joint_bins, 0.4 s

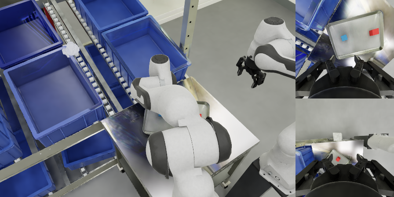R joints 0 -42 -1 -148 1 106 46, 329 -298 311, -1 2 -100, -100 3 1, 85. L joints -2 4 -21 -125 1 130 -16, 499 83 185, 1 -2 -100, -80 -59 0, 68. Camera -104 509 1213, 52 -31 -80, -53 -85 -1

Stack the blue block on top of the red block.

128 128 128 128 128 128 128 255 111 181 134 160 152 144 64 203
